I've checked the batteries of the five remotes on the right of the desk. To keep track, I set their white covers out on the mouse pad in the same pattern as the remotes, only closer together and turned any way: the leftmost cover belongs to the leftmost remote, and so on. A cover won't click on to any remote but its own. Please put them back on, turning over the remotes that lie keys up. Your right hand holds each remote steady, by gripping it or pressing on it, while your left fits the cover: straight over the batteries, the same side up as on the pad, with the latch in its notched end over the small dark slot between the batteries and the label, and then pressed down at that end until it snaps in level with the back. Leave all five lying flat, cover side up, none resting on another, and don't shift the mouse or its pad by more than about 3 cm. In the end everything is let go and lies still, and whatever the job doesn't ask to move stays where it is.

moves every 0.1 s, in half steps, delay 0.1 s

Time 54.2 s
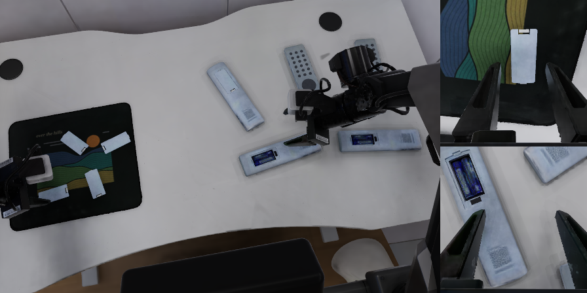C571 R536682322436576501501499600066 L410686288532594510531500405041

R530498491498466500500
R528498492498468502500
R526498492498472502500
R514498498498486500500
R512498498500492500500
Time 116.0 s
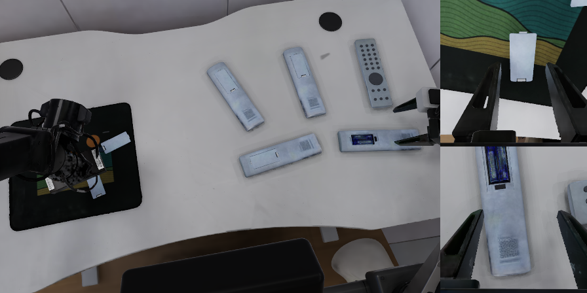C571 R595682322435576504506500600069 L431686295496599511591499541041

R500500500500500500500
R507498505
R503500507
R497500504
hold
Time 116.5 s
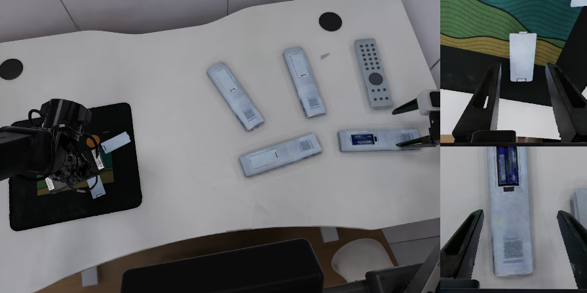C571 R594681321434575503503500600069 L431686295496599511591499541041

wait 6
R493506493500498500500 L500508500
R486514486500494500500 L500518500
R483520481498492500500 L500524498
R485522481498492498500 L501526496
R488522486498492500500 L501524496
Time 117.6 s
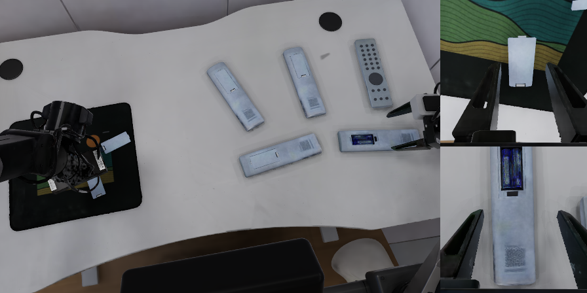C571 R592684320435576501500499600069 L431688295496599512591499541041

R493522491498494500500 L500522498
R499516496 L500516498
R499516496 L500514498
R499516496 L500512498
R499514496 L498510498
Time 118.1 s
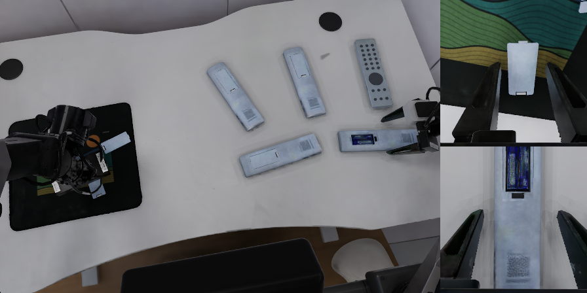C571 R591688319435576499497499600069 L431692295496599511591499541041

R499514496 L498512498
R498516498 L500514498
R499516496 L500512498
R499516496 L500506498
R501510496500498500466 L500504498500500500479
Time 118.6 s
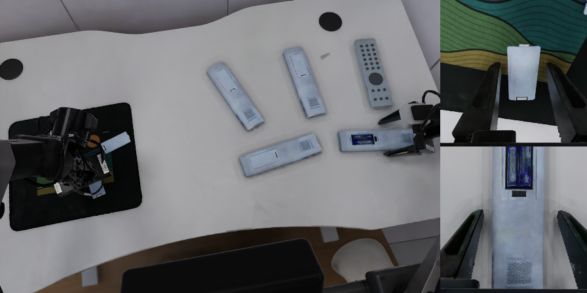C571 R591691319435576499497499600069 L431694295496599511591499541041

R499506496500498500466 L500504498500500500479
R501502496498500500480 L504504501500500498489
R500502498498500500487 L502504498498500500494
R500502498500500500487 L502504498498500500494
R501504496500500500487 L502504498498500500494
L502504498498500500504
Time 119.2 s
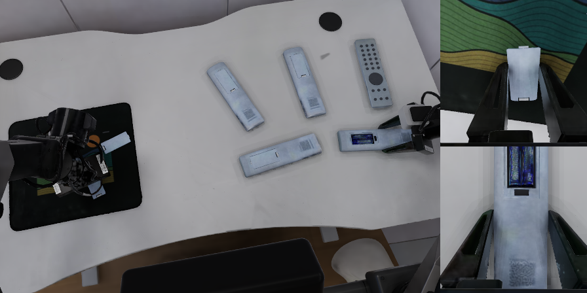C571 R591692319435576499497499600049 L430694295496599512591499542027

L502504498
L502504498
L502504498
R498484498 L502504498
R498466498 L502504498
R478450496 L503504496
R456440499502504500490 L503504496
R456448499 L502504498
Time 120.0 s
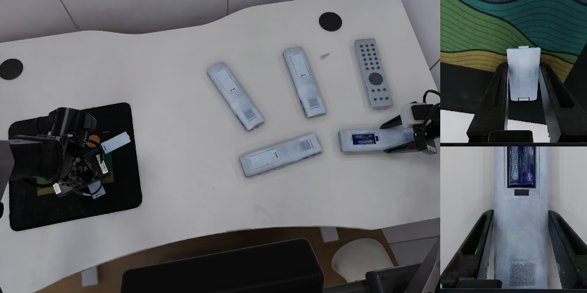C571 R589687318436577498498501600049 L430694295496599511591499542027

R445470499504504503490 L502504498
R433486501504508503490 L502504500
R419488497504506503490
R448486498 L502504498
R447488500504504501490 L502504498
